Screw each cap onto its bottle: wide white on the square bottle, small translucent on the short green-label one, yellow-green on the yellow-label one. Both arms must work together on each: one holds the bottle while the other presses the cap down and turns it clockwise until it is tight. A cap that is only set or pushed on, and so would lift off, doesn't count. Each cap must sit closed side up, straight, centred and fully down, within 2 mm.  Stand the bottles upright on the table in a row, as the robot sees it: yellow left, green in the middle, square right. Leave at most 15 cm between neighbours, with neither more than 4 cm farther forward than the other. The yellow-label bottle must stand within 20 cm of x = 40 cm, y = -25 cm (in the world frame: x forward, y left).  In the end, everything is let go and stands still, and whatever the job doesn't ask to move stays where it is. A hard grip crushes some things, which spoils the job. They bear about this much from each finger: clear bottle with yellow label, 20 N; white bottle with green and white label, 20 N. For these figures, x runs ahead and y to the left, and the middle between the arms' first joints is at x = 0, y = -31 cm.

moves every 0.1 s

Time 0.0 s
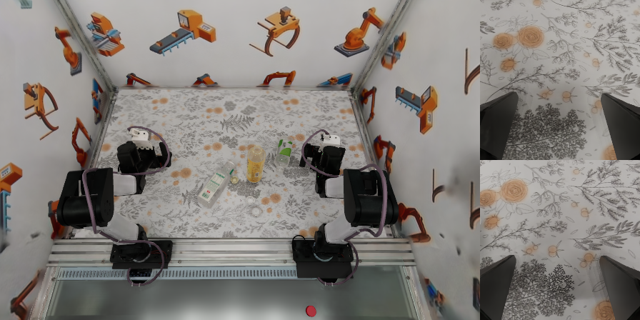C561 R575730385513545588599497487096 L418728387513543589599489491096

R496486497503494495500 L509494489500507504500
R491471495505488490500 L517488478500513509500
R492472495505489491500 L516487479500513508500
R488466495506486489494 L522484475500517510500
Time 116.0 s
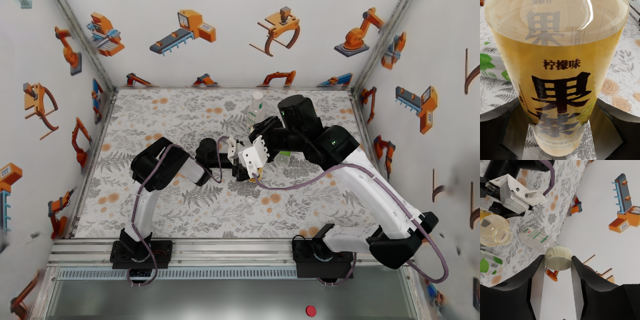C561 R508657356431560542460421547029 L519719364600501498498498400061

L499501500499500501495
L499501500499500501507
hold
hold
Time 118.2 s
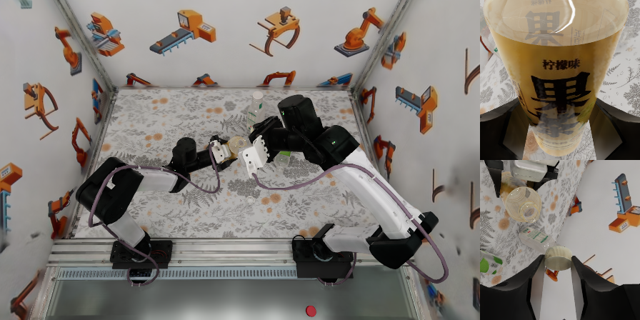C561 R508658356431560542460421547029 L494706376585515550541541418061

R480519512502501502500 L466483519519481506500
R474523516503501503500 L470480517518484504500
R469519520503502503500 L468478517520483504500
R467513522504502503500 L467475517522482503500
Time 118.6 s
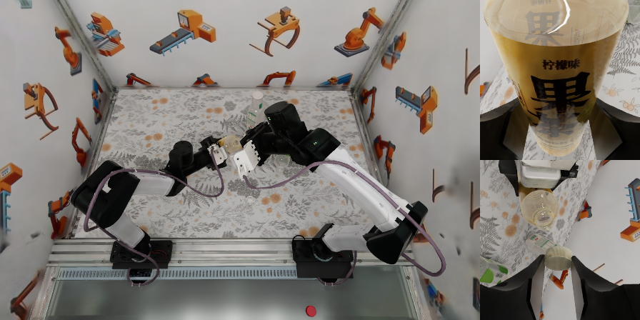C561 R503669359433563539457424549029 L486707380575517564547553430061

R474503518504502504500 L473473514520485501500
R484497512504502504500 L472469516521484501500
R492491507504503504500 L471466516522484501500
R494489505504502504500 L474467513520486500500
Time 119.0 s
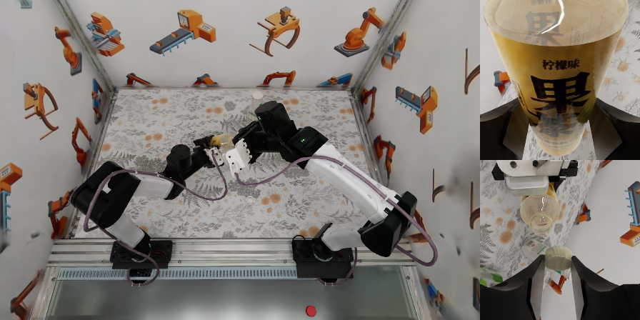C561 R499671362433563539457424548029 L479706384565514575552564443061

R495491504503502504500 L475468512520487500500
R495491504503502503500 L477468511519488500500
R495491504503502503500 L479470509518489499500
R495491504503502503500 L483472506516490499500
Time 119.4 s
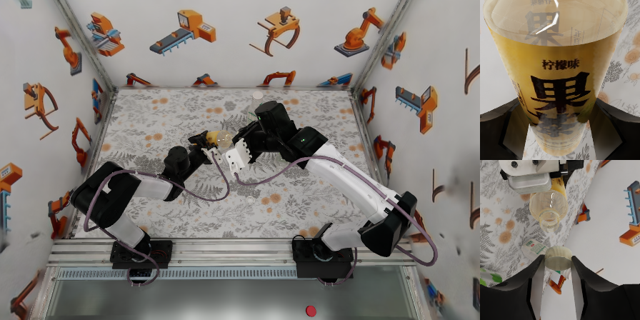C561 R499671362433562540457423548029 L474702387557507582554572456061

R495491504503502503500 L487473504514491499500
R495492503503502503500 L490477502512493498500
R496492503503502503500 L494478499510495497500
R497494503502501502500 L499478497509497497500
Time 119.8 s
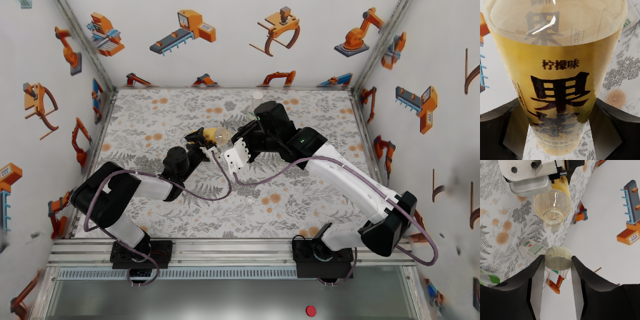C561 R498670362432561541459422547029 L472700389551504586555575464061

R499495502 L503478495507499497500
R499496502 L504477494507499496500
R499496502 L502477495507499496500
R499496502 L501477497507499496500
